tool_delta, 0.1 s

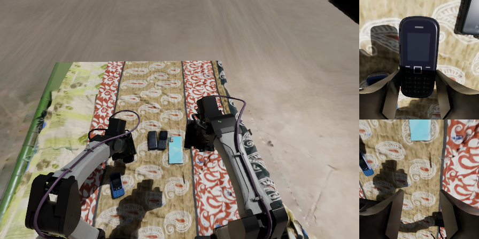R 59 630 359, -25 89 39, 96 27 0, 55. L -233 791 414, 0 88 47, 96 -13 25, 52. Camera 881, 1 79 62, 100 -1 0

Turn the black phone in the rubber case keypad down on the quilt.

R503431548534495527499 L505511478464489525460
